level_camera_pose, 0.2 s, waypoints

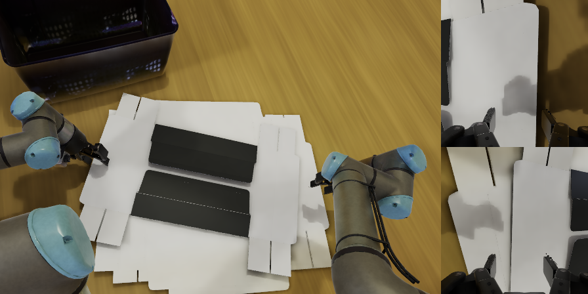R 487 993 386, -42 91 6, -90 -42 11, 62. L -222 1066 456, 42 90 -5, -90 43 13, 60. Camera 1114, 15 88 45, 99 -16 0
R622748346458591506410458511062 L445766364542590495410543513060

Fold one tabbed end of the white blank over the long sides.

L446768364542590494410543513060
